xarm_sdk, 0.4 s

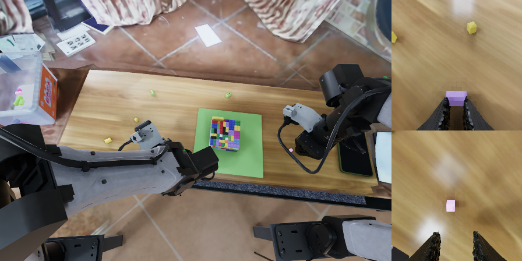R 218 -313 46, 0 1 -100, 61 -79 -1, 30. L 255 106 14, 66 45 -60, 54 -84 -3, 14. Camera 55 -2 550, 41 -5 -91, -6 -100 3
right.set_servo_cartesian([218.3, -313.1, 46.2, -179.6, 0.0, 37.7])
right.set_gripper_position(270)
left.set_servo_cartesian([254.7, 106.1, 14.3, -176.8, -53.2, 30.5])
left.set_gripper_position(126)

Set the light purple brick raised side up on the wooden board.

right.set_servo_cartesian([218.4, -313.2, 46.4, -179.6, 0.0, 37.8])
right.set_gripper_position(258)
left.set_servo_cartesian([264.4, 108.9, 23.4, -178.1, -57.1, 31.5])
left.set_gripper_position(0)
